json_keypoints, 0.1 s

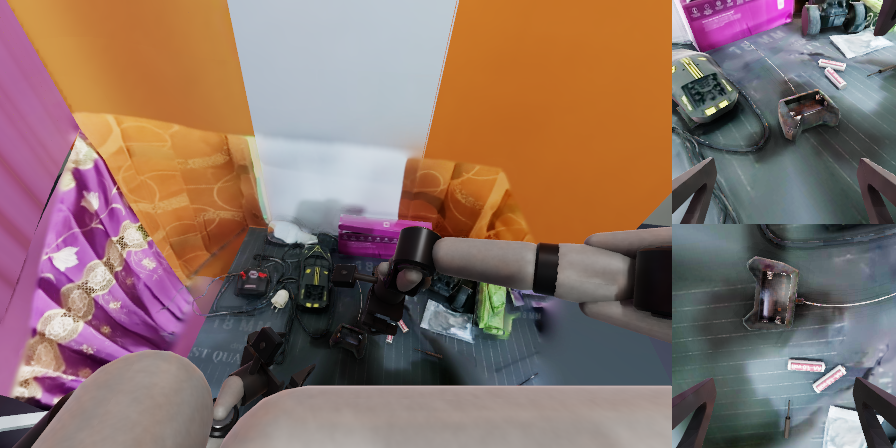R 410 -21 142, 5 18 -98, 97 -26 0, 89. L 337 144 112, 65 -65 -40, -71 -71 0, 89. Base. Camera 64 60 770, 69 0 -72, 0 -100 0
{"right": {"points": [404.3, -43.1, 260.3, 357.1, -7.4, 142.5, 462.6, -35.2, 142.4]}, "left": {"points": [259.1, 221.9, 160.3, 298.1, 105.5, 112.3, 375.5, 182.5, 112.5]}, "base": [0.0, 0.0, 0.000]}

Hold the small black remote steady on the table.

{"left": {"points": [259.0, 221.9, 160.2, 298.0, 105.4, 112.2, 375.4, 182.4, 112.4]}, "base": [9.6, 0.7, 0.000]}
